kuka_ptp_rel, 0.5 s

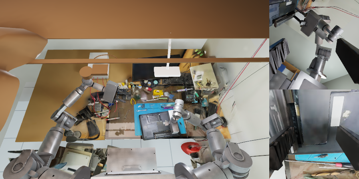R joints 146 -57 -135 -107 61 132 -24, 334 -332 89, 1 -10 -99, 100 9 0, 55. L joints 24 71 -34 -54 -127 71 -50, 509 43 290, -36 -92 -16, 48 -33 81, 63. Camera 69 5 1269, 46 -3 -89, -3 -100 2

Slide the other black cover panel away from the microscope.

R: GRIP(54.8)
L: PTP_REL {A1 -4.97, A2 -19.59, A3 21.15, A4 -19.54, A5 19.74, A6 21.15, A7 -20.46}
L: GRIP(61.5)
